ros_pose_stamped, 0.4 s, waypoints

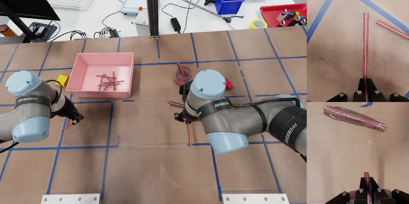R 401 -138 87, 0 0 -100, 1 -100 0, 7. L 442 365 66, 0 -1 -100, 83 55 -1, 5. Camera 221 -17 704, 41 4 -91, -2 -100 -5
right_pose: {position: {x: 0.4006, y: -0.1382, z: 0.0871}, orientation: {x: 1.000, y: 0.007, z: -0.001, w: 0.001}}
right_gripper: {position: 0.0067}
left_pose: {position: {x: 0.4424, y: 0.3654, z: 0.0656}, orientation: {x: -0.474, y: -0.881, z: 0.003, w: 0.000}}
left_gripper: {position: 0.0052}

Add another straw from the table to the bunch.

right_pose: {position: {x: 0.4007, y: -0.1380, z: 0.0872}, orientation: {x: 1.000, y: 0.007, z: -0.001, w: 0.001}}
right_gripper: {position: 0.0030}
left_pose: {position: {x: 0.4300, y: 0.2507, z: 0.0647}, orientation: {x: -0.285, y: -0.959, z: 0.003, w: -0.001}}
left_gripper: {position: 0.0004}
